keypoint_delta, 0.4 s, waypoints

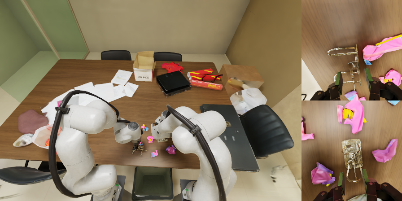R 108 1092 499, 0 100 -1, -12 1 99, 39. L -122 1110 410, 1 100 -2, 26 1 97, 50. Camera 1187, -1 77 64, 100 1 0

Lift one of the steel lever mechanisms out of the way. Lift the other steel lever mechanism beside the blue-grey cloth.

R496550503501499496500499505 L499536501498498499500500508
